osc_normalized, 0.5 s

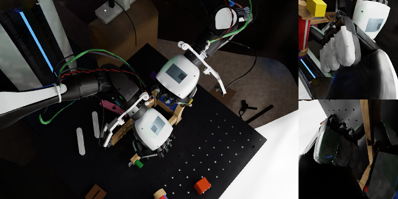R 478 -25 51, 6 21 -98, -100 -1 -7, 13, tips 38 90 68, 39 53 72, 24 75 5, 40 72 -8, 55 70 -19. L 435 121 119, -34 -2 -94, 0 -100 2, 16, tips 18 -93 80, 18 -49 81, 14 -73 18, 31 -73 7, 48 -74 -3. Camera 647 -201 913, -28 30 -91, 73 68 0

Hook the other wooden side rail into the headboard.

[0.001, -0.024, -0.063, 0.070, 0.001, -0.003, 1.00, 0.000, 0.000, 0.000, 0.000, 0.000, 0.000, 0.000, 0.000, 0.000, 0.000, 0.000, 0.000, 0.000, 0.000, 0.000, 0.007, -0.037, 0.002, 0.037, -0.001, -0.018, 1.00, 0.000, 0.000, 0.000, 0.000, 0.000, 0.000, 0.000, 0.000, 0.000, 0.000, 0.000, 0.000, 0.000, 0.000, 0.000]
